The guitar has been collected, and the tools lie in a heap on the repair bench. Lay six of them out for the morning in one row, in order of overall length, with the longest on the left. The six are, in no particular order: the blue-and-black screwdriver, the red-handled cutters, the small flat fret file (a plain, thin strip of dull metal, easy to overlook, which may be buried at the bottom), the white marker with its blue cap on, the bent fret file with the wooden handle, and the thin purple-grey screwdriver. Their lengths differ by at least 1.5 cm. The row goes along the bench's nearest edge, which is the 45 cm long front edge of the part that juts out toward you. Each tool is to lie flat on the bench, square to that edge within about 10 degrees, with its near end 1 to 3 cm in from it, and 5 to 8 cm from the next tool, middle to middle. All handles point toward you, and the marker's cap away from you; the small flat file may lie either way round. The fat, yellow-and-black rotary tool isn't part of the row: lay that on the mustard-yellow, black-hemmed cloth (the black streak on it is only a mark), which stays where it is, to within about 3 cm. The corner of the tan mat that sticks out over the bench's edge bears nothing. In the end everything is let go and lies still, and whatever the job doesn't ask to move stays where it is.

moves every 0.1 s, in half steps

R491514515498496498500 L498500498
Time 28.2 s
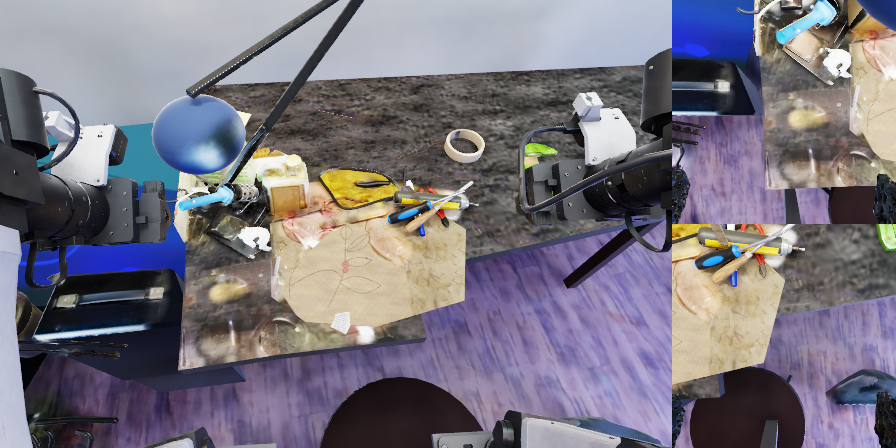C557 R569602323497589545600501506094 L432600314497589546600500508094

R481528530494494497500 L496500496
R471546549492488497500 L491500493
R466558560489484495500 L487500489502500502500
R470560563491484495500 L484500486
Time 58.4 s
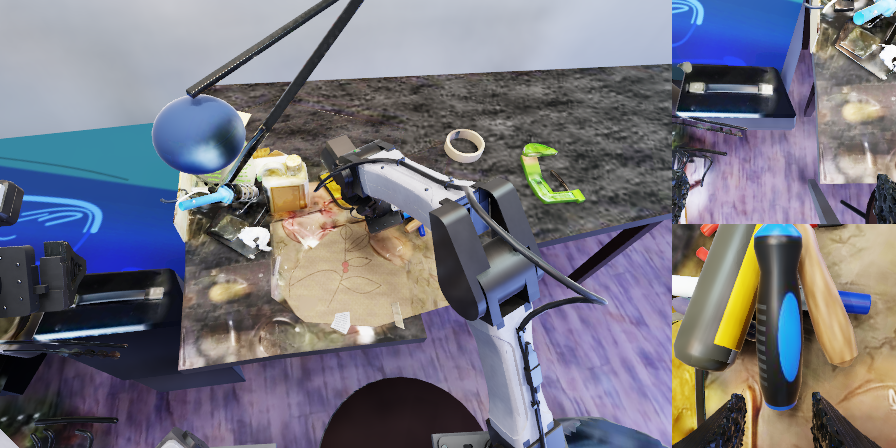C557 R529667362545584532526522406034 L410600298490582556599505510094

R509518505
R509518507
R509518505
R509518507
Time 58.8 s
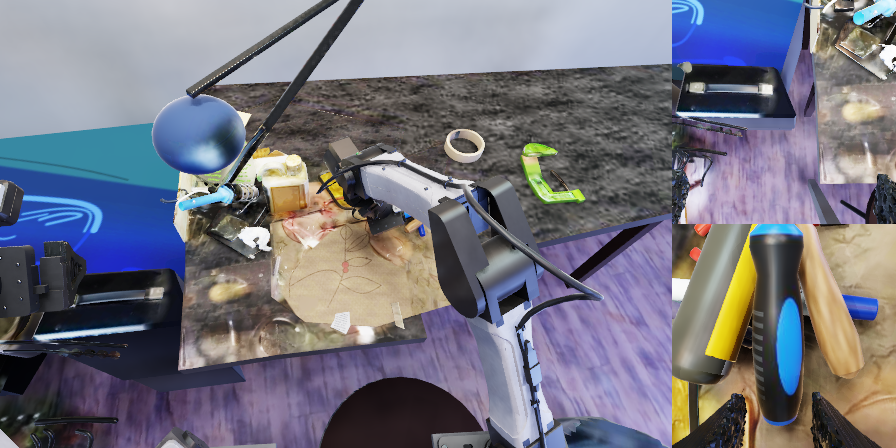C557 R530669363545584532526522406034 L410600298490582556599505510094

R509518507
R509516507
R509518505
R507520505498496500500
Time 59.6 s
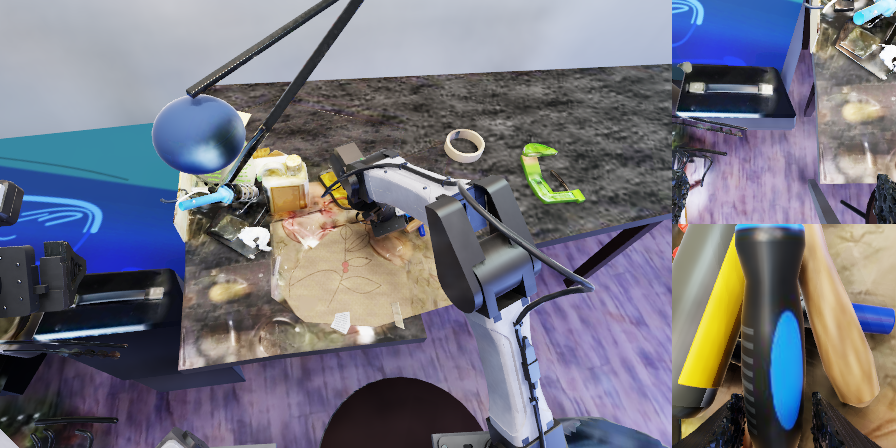C557 R532674364545583531526521406034 L410600298490582556599505510094

R498518496494496503500
R497520494494496503500
R497524494494496501500
R497528492492496501500
R500500500500500500500
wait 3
R500502500500500500492
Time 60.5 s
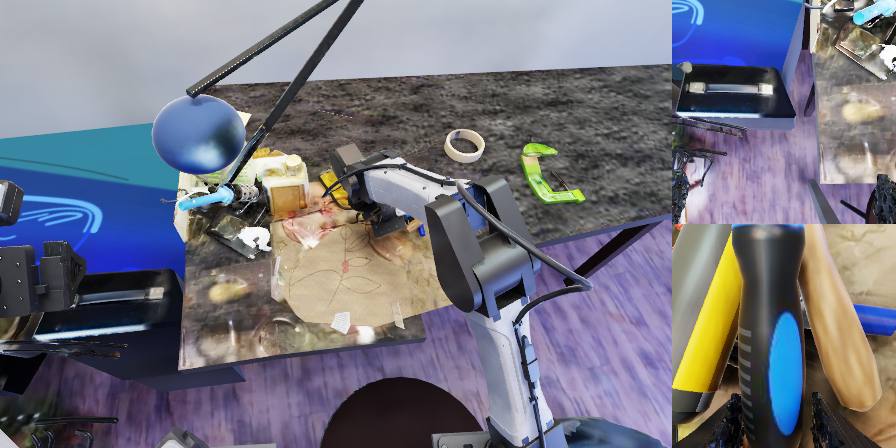C557 R532674364545583531526521406033 L410600298490582556599505510094

R500502500500500500492
R500502500500500500484
R500500500500500500484
R500502500500500500485
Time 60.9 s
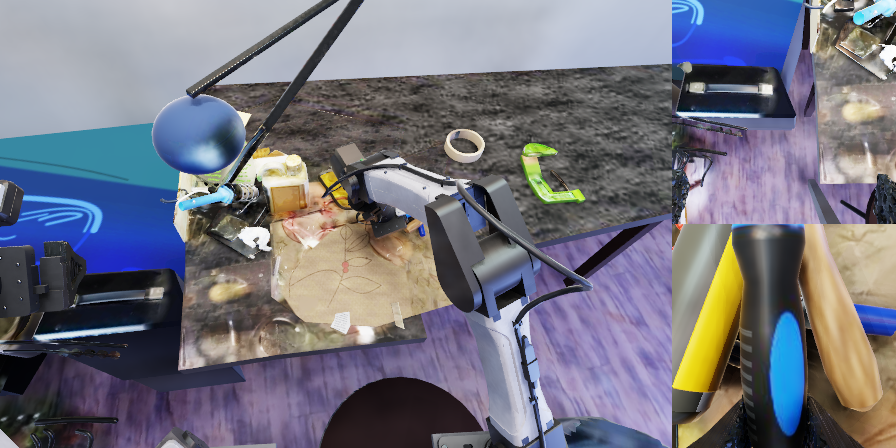C557 R532674365545583531526521406025 L410600298490582556599505510094

R500502500500500500492
R500502500500500500492
R500502500500500500492
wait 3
R496460504502500502490
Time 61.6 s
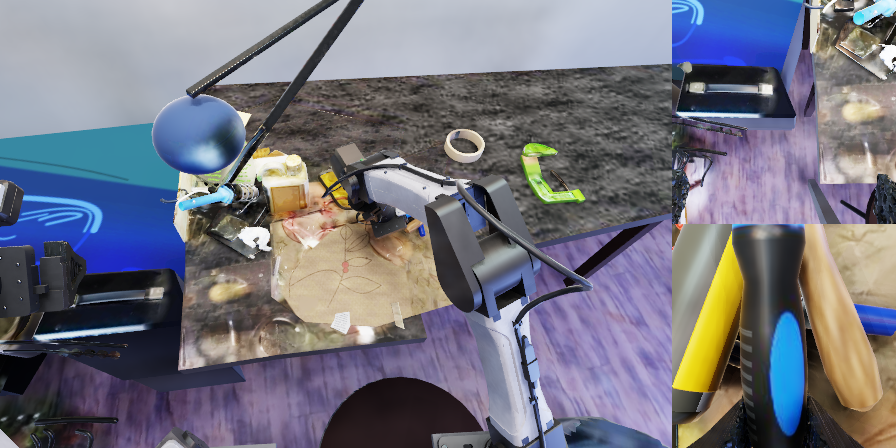C557 R532674365545583531526521406025 L410600298490582556599505510094

R495420511506500503490
R493372509509498505490
R493330507511498507490
R496348500511498505490
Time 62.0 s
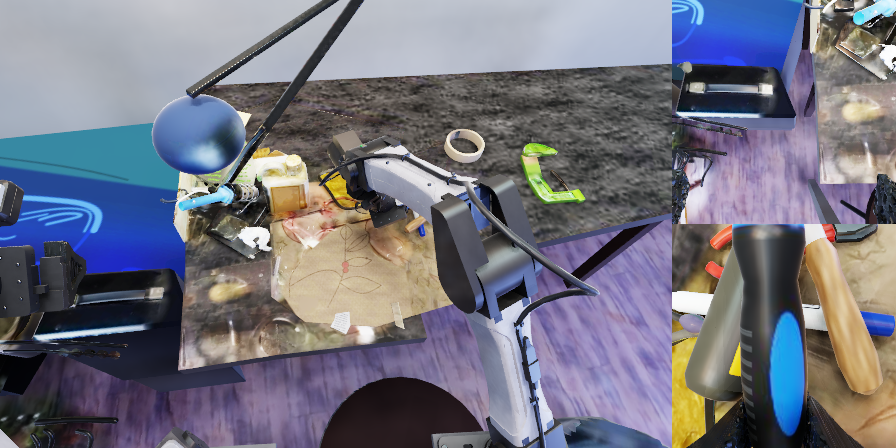C557 R531665366545583532526522406025 L410600298490582556599505510094

R478364478505490506490
R463392454495484507490
R452410445490480505490
R433424434487472507490
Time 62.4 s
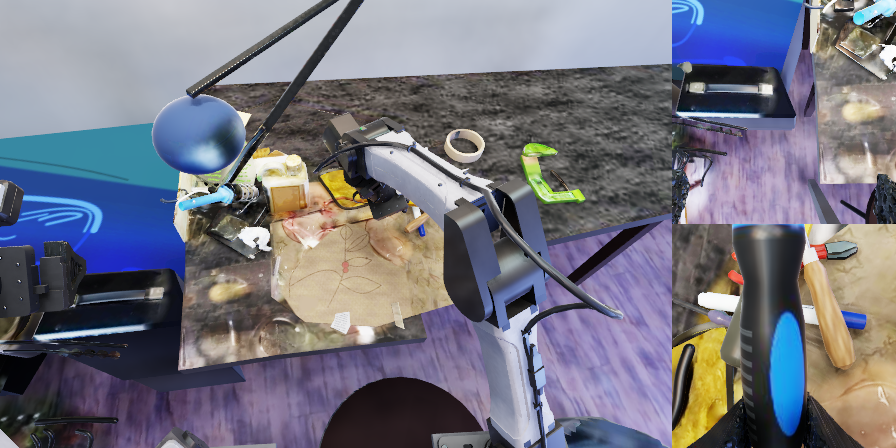C557 R528656363543584532530520407025 L410600298490582556599505510094

R424434427485466510490
R430440429483466510490
R434450424481464508490
R437458418479464508490
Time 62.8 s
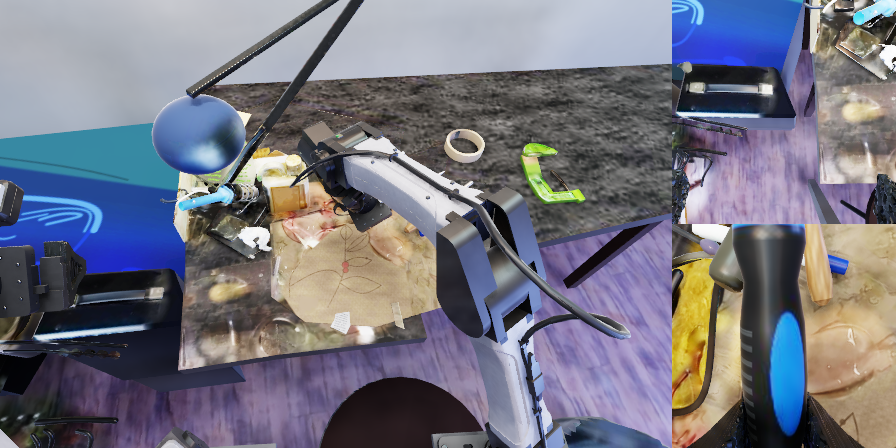C557 R517654354537588530543512411025 L410600298490582556599505510094

R442462420479464506490
R439464414479462508490
R437462412479462508490
R445462417479466508490
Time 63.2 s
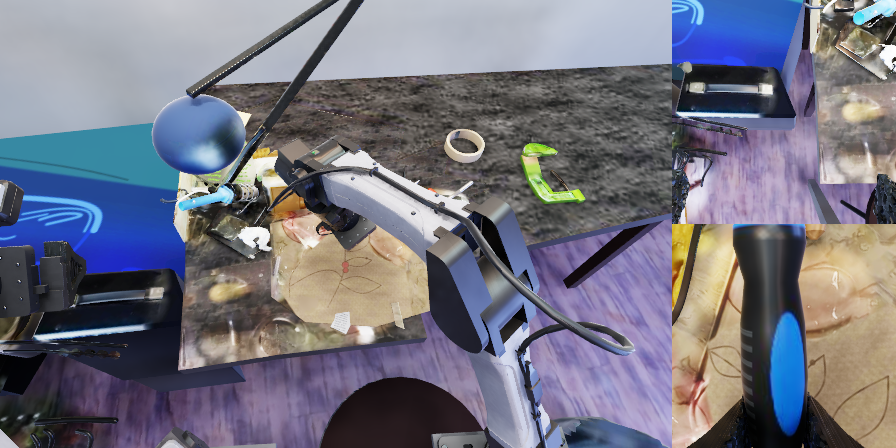C557 R508656344532591527558504418025 L410600298490582556599505510094

R438454422481464512490
R434448424483462514490
R437444430487464515490
R430438429488462517490
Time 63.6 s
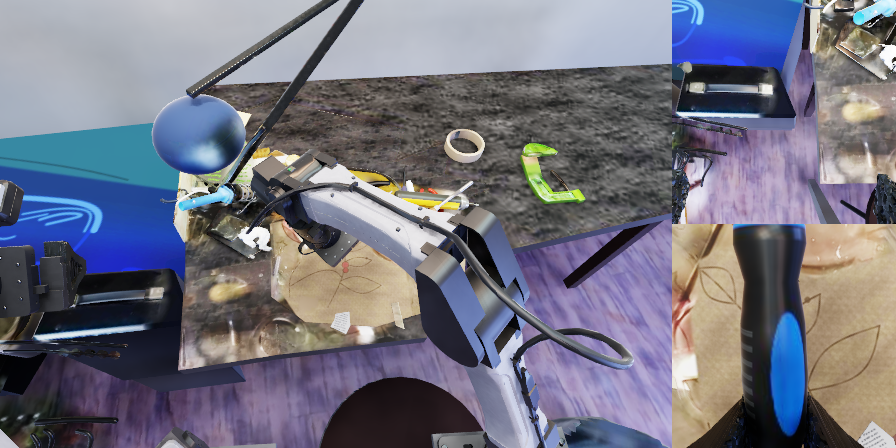C557 R498656335526594523570498429025 L410600298490582556599505510094

R426436429488462519490
R431436433490464519490
R429446431488464517490
R430456427486462516490
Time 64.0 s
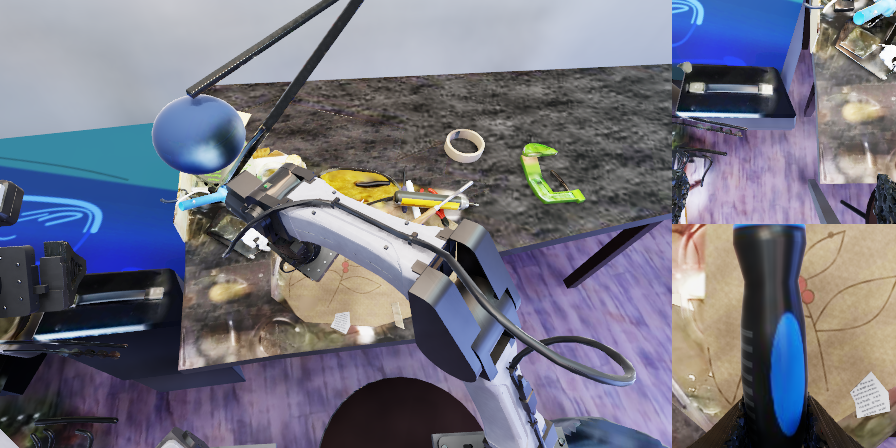C557 R488655327519596521581497441025 L410600298490582556599505510094

R434464428483464514490
R432472425483462512490
R432478423481460510490
R436486426481462510490
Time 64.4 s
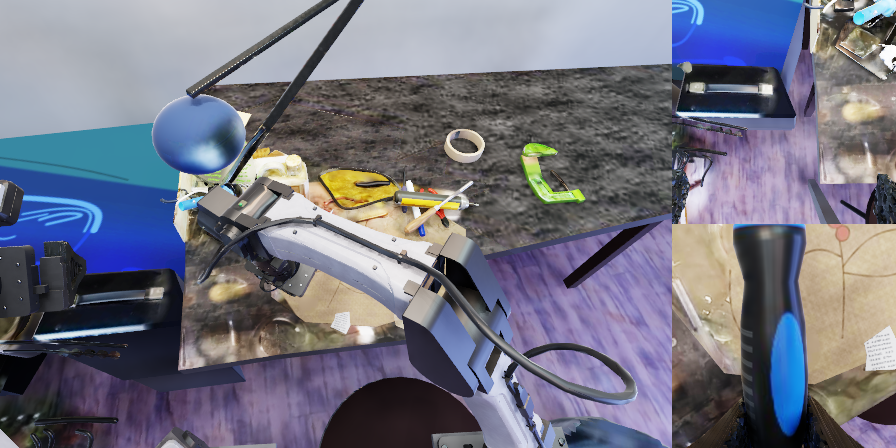C557 R478654318511598519590498456025 L410600298490582556599505510094

R432492425481458510490
R430496425483456512490
R437490438487462511490
R442504440487460511490
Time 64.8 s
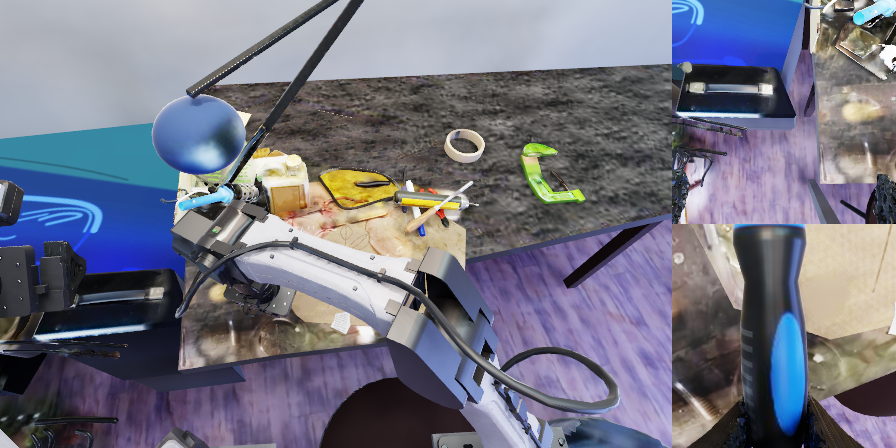C557 R471657309507599514596497472025 L410600298490582556599505510094

R442518444487456511490
R451536449487450509490
R461552450488446505490
R472554461488446505490
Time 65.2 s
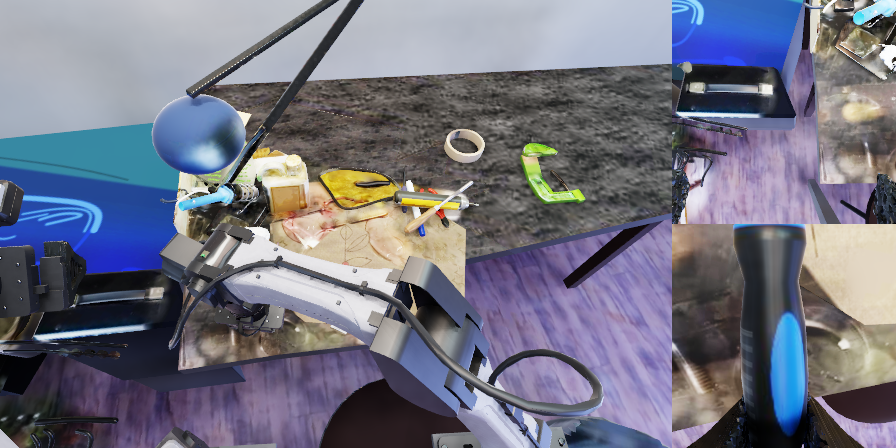C557 R466663304505599511600496493025 L410600298490582556599505510094

R471548471492448505490
R472524481493462509490
R472518483495470511490
R476518480495478509490
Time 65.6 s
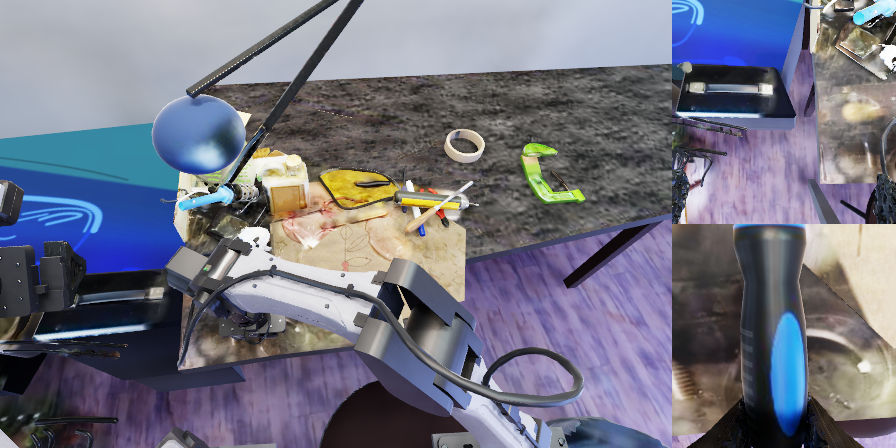C557 R465670303503599510600496509025 L410600298490582556599505510094

R480514480495484509490
R480512482495488509490
R482512484495492509490
R482512486495492507490
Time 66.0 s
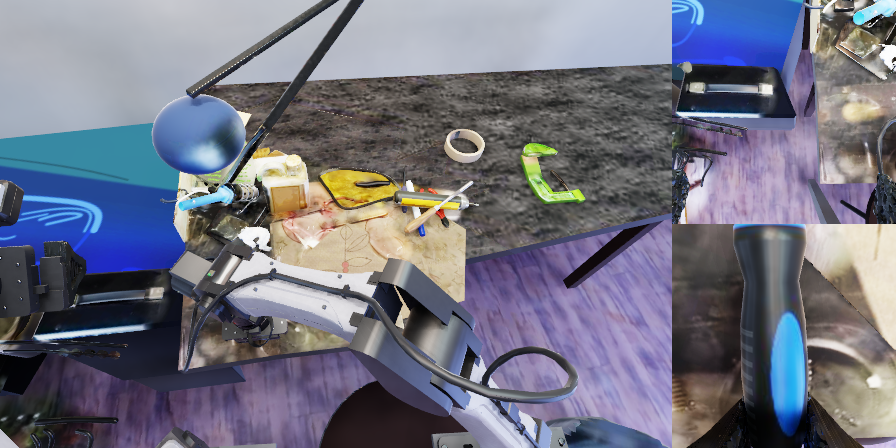C557 R465673303503599510599496512025 L410600298490582556599505510094

R482508486495494507490
R484508486495494507490
R487508487495496507490
R489508489495496507490
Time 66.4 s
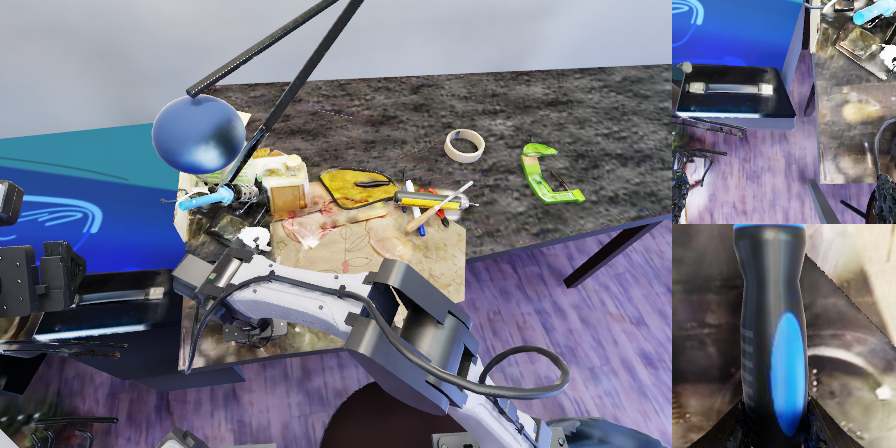C557 R465675303502599511599496512025 L410600298490582556599505510094

R489504489495496507490
R487500487495496507490
R486498485493494507490
R486496485493494507490
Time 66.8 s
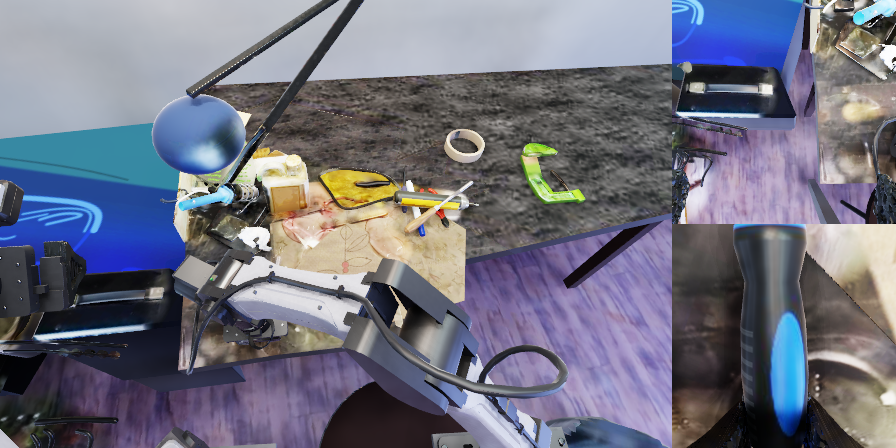C557 R465676303502599511599497512025 L410600298490582556599505510094

R488496485492494505490
R488496485494494505490
R488496485494496505490
R488496485494496505490
R488496485494496505490
R488496485494496505490
R488496485494496505490
R491496489494496505490
R491496491494496505490
R491496491494496505490
R491496491494496505490
R491496491494498505490
R491496493494498505490
R493496493494498505490
R491496491496498504490
R491496491496498504490
R491496491496498504490
R493496493496498504490
R493496493496498504490
R493496493496498504490
R493496493496498504490
R493496493496498504514
R493496493496498504513
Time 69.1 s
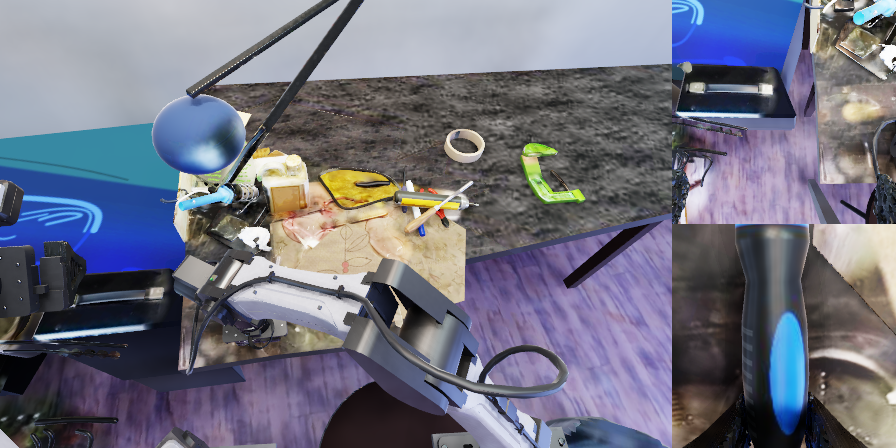C557 R464676302500600509599499513032 L410600298490582556599505510094

R495496494496498502510
R500496498
R502496502
R502496502
